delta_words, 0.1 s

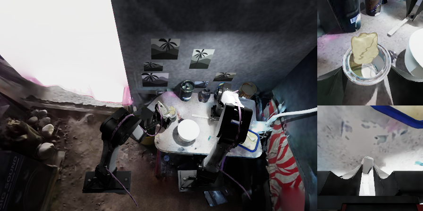R 337 955 455, 20 98 -6, -20 -2 -98, 22. L 86 934 467, 81 17 56, 56 0 -83, 71. Camera 975, 2 87 49, 100 -2 0

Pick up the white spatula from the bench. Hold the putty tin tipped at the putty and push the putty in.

R open 17 L open 16
